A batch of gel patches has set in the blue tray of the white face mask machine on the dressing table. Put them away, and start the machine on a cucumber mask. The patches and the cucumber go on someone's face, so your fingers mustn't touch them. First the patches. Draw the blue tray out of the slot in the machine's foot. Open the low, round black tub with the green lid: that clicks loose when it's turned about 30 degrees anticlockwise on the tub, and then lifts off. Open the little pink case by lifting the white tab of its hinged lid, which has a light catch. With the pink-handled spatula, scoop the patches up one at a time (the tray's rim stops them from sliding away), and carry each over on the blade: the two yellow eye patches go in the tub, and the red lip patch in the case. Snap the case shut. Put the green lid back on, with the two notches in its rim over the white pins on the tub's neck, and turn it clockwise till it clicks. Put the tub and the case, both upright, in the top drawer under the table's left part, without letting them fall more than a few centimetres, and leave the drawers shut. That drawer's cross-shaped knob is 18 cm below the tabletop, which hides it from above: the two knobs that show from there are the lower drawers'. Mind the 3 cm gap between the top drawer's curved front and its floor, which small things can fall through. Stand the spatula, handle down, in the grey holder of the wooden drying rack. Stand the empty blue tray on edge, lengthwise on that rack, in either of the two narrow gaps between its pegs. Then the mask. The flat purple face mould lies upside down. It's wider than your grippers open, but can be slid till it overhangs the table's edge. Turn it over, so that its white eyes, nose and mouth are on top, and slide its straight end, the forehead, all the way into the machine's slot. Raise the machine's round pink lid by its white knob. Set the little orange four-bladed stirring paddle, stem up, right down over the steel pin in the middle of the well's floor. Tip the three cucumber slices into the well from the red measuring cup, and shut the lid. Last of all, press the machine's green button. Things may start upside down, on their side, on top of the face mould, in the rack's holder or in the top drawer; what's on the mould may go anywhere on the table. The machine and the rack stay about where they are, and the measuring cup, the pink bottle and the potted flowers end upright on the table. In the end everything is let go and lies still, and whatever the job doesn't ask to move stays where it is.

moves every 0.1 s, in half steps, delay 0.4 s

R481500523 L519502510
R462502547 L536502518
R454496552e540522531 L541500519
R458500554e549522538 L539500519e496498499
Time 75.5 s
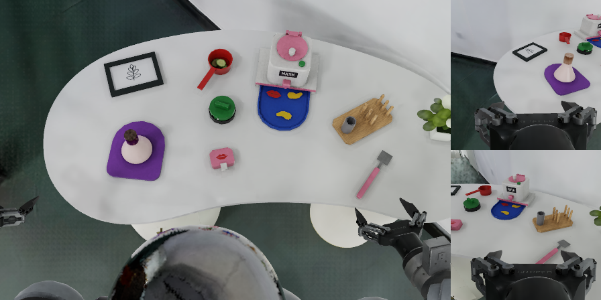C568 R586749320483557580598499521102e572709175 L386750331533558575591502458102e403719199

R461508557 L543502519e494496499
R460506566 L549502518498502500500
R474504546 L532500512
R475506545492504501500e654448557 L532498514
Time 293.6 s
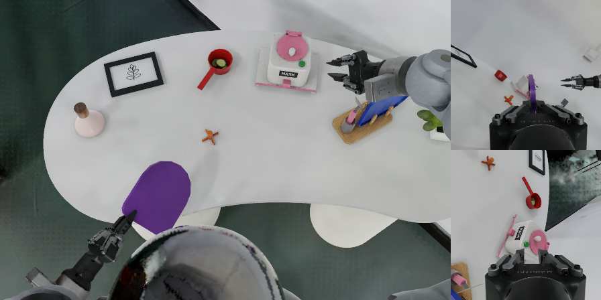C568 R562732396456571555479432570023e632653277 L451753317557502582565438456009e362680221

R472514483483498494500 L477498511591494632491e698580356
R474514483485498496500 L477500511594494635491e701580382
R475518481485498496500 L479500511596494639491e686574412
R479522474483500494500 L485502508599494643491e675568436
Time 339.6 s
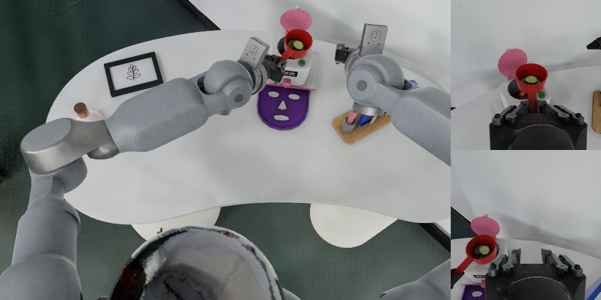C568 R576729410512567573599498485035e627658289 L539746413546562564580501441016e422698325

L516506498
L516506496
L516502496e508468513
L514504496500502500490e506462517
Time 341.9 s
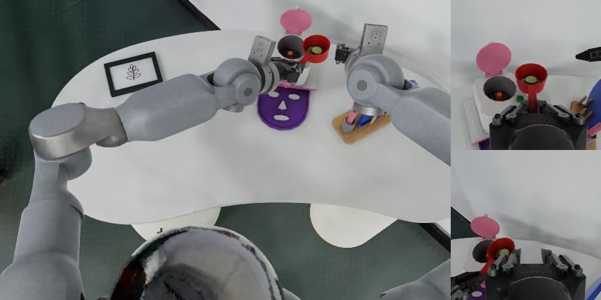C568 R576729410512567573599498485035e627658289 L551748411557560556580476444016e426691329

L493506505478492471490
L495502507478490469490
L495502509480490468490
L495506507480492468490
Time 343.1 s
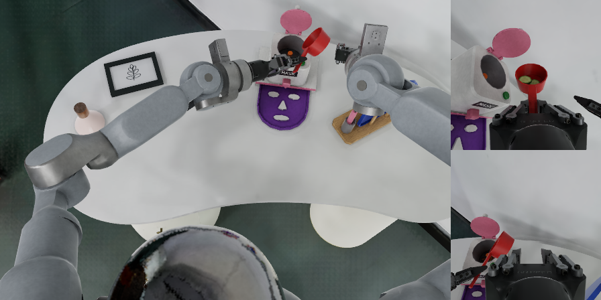C568 R576729410512567573599498485035e627658289 L552746413583533546545413481016e421708319

L493518505482492468490
L493514505486492471490
L490512503489492475490
L492510503487494475490
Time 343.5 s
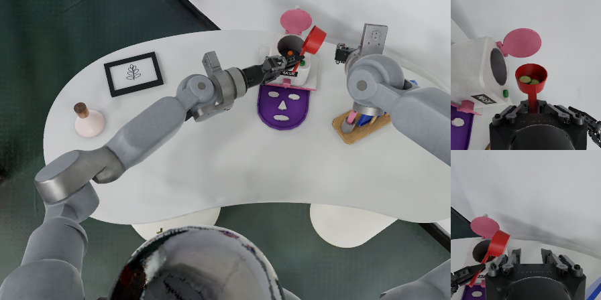C568 R576729410512567573599498485035e627658289 L552747414586517547522403495016e424716314

L494508503487494475490
L494508503489492475490
L494508501489492475490
L494508501489494475490
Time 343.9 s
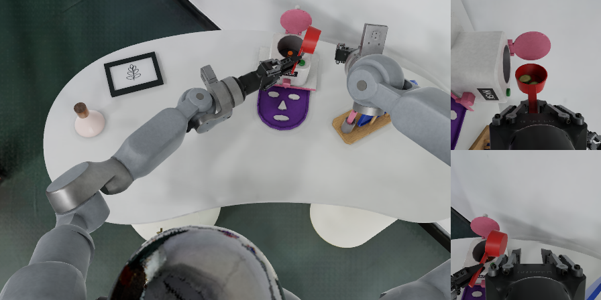C568 R576729410512567573599498485035e627658289 L550748415586504551502400505016e429721310

L492506503491494475490e522506495
L490508503489494475490e522504497
L494512499489494477490
L494506501491494477490
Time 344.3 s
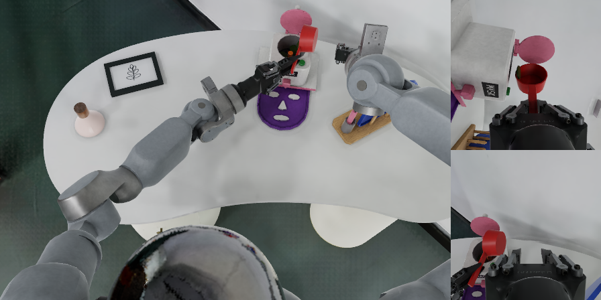C568 R576729410512567573599498485035e627658289 L550748416583493555484402512016e434724307

L496510499491494477490
L494510503494496487490
L496510499
L496504501
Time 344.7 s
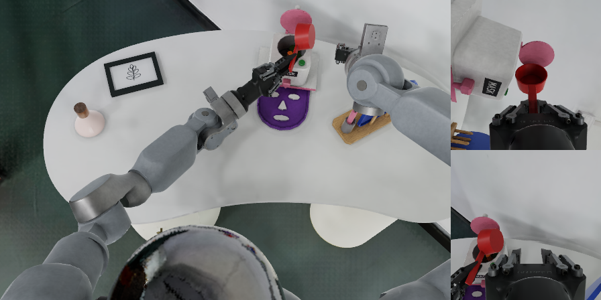C568 R576729410512567573599498485035e627658289 L548747417578482560465408517016e439726306

hold
L502502498503502512490
L503502496509506523490
L505494493512510531490e447476525
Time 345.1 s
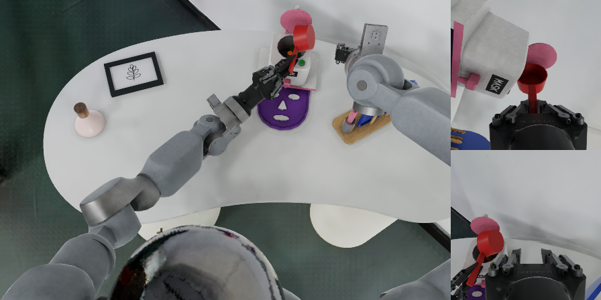C568 R576729410512567573599498485035e627658289 L548748417575477562458411519016e443727305

L507492495512510533490e445470529
L511488491514512532490
L515490488514512532490
L511488491514510534490
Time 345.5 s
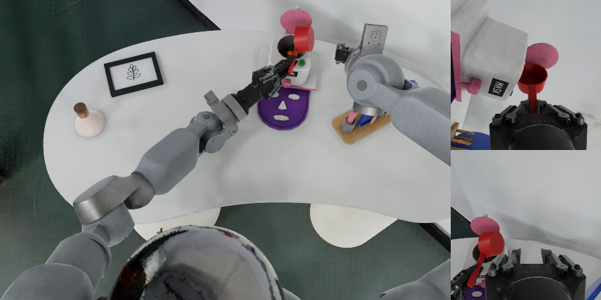C568 R576729410512567573599498485035e627658289 L548750417579484560469407517016e439726306

L509486491516510532490
L509484489514510530490
L509490491512508529490
L505488493508506515490
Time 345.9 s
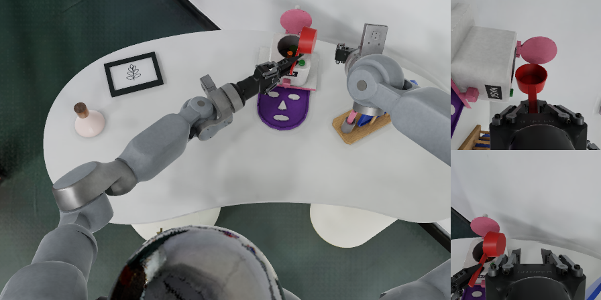C568 R576729410512567573599498485035e627658289 L549749416585500553494401510016e430720311

L505494493502504504490
L499504496
L498504498
L498504498
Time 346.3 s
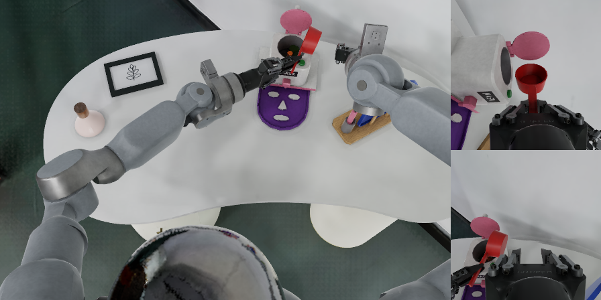C568 R576729410512567573599498485035e627658289 L551747415586513549514401500016e424714315

L498504498
L498504498
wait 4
R481504523 L494490501507500511490
R461506545 L490478501513502521490
R461506541 L494466503510502515490
R465506541 L494468501510502515490
R460506547 L484484498513504521490
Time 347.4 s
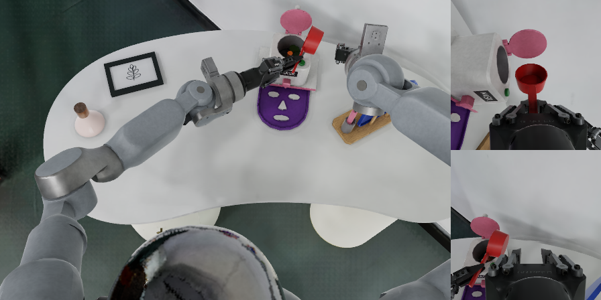C568 R576729410513567573599498485035e626658290 L551748414586515548517402499016e423713316

R450504551e460520549 L478480503515504520490
R452506552e457524546 L472482505513502521490
R452508554500498502500 L468492502513502523490
R452506550 L464492505513502521490
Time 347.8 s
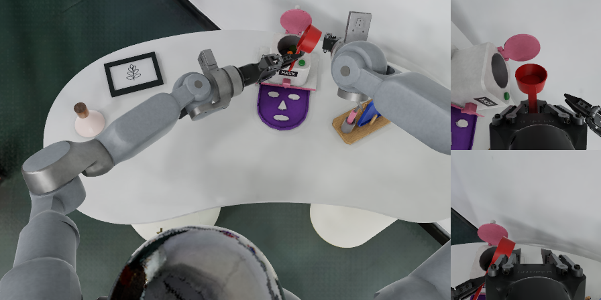C568 R569729419512567573599498485035e620659298 L548745414584523549531405492016e418709317

R458508554 L460498505513504521490
R455514556 L456502504513504523490e473488493
R458516554 L454506506513502521490e475494491
R471524554 L452508504513502521490
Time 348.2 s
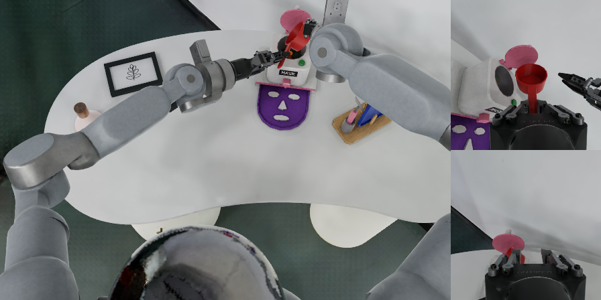C568 R559730429511567573599499486035e611662308 L541744416580532550546413483016e412703319

R481532557e447532531 L442520503513504525490
R491530543e461530523 L452512506512504519490
R494518519 L453516508512502519490
R499504506 L448524505513504523490
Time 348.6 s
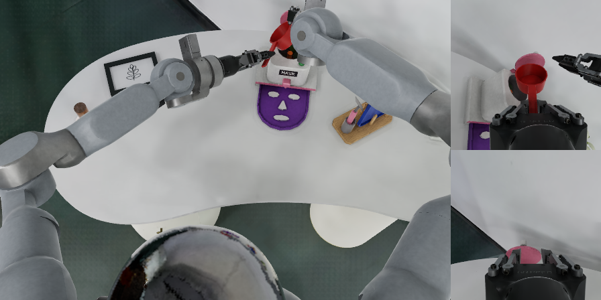C568 R551732440511567573599499486035e601664316 L531746417576540552559423474016e406700318

L448522507511502521490
R494502501 L449522508513502521490e482500488
R494502501 L448528505515504522490e482504486
R494502501 L452530504510502519490
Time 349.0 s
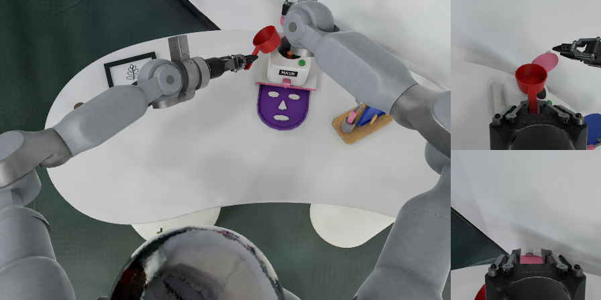C568 R550736447511567573599499485035e595667320 L520751418570547554569436467016e401697317

L452534504511502521490
L452538504513504525490
L458528505511502521490
L461530507513502523490
